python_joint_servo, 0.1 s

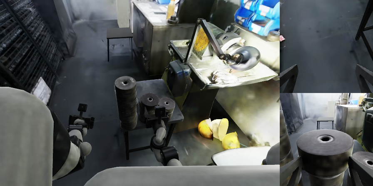R joints 32 5 -18 -108 -13 -12 5, 513 -38 187, 98 17 0, 17 -98 0, 68. L joints -12 4 26 -41 -23 -1 -15, 577 361 -1, 75 10 -66, -2 -98 -18, 89. Torso joints 553. Base. Camera 64 58 723, 72 -5 -69, -3 -100 4
right.servo_j([0.554, 0.086, -0.322, -1.879, -0.232, -0.204, 0.080])
right.gripper.move(0.068)
left.servo_j([-0.201, 0.062, 0.457, -0.715, -0.403, -0.021, -0.259])
left.gripper.move(0.089)
torso.move(0.553)
base.move(0.000, 0.000, 0.000)

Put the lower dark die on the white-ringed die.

right.servo_j([0.534, 0.082, -0.323, -1.851, -0.232, -0.206, 0.083])
right.gripper.move(0.070)
